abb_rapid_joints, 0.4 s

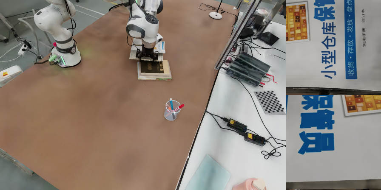R joints -4 20 23 -127 3 144 -97, 511 -318 73, -6 15 -99, 92 39 1, 88. L joints -53 43 -6 -99 -12 173 22, 433 -144 88, 22 -50 -84, -92 -40 0, 0. Camera 851 -1164 881, -22 56 -80, 89 46 8
T_ROB_R: MoveAbsJ [-3.6,19.9,22.8,-126.7,3.4,144.3,-97.5], vmax, fine, tool0;
T_ROB_R: g_MoveTo 87.6;
T_ROB_L: MoveAbsJ [-52.6,42.9,-6.0,-98.9,-11.6,172.7,22.2], vmax, fine, tool0;
T_ROB_L: g_MoveTo 0.0;

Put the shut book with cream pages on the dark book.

T_ROB_R: MoveAbsJ [-6.6,28.2,21.3,-112.6,1.7,135.8,-105.5], vmax, fine, tool0;
T_ROB_L: MoveAbsJ [-56.0,55.8,-0.2,-74.3,-10.1,162.3,15.5], vmax, fine, tool0;
T_ROB_L: g_MoveTo 0.1;
